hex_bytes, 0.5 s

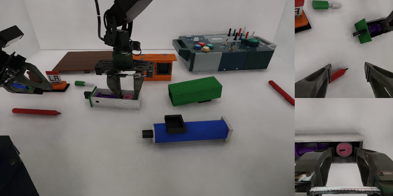R -60 296 405, 1 100 -1, 99 -1 -14, 39. L -278 250 381, 62 74 28, 77 -50 -39, 49. Camera 324, -1 60 80, 100 1 0

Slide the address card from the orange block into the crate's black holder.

7FD7EB5FC82780E80370D8BD7DF791AD04A594E44C
